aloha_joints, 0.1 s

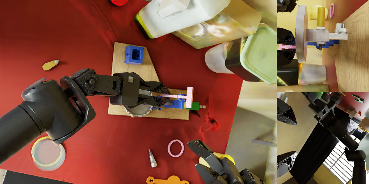R joints 103 -109 -58 -118 67 17 -50, 348 -64 261, 24 95 21, -61 -2 79, 63. L joints -37 41 -56 -88 -138 -2 40, 478 -22 130, 18 -95 -26, 98 19 -2, 7. Camera 366 336 868, 12 -35 -93, 28 -89 37
[-0.644, 0.714, -0.971, -1.527, -2.414, -0.031, 0.695, 0.07, 1.803, -1.896, -1.010, -2.062, 1.163, 0.291, -0.872, 0.68]

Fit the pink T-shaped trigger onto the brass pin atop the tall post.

[-0.646, 0.708, -0.973, -1.526, -2.417, -0.033, 0.691, 0.00, 1.803, -1.896, -1.010, -2.062, 1.163, 0.291, -0.872, 0.69]
